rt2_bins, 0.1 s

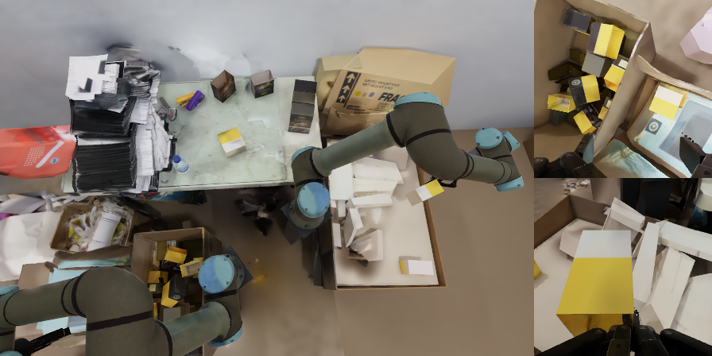R -224 -709 50, 13 66 -74, 98 -21 -1, 2. L 152 738 166, 1 -22 -98, 18 96 -21, 87. Camera -110 84 1186, 27 -20 -94, -60 -80 0

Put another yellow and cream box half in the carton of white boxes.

0 109 141 113 129 127 123 255 128 128 128 128 128 128 0
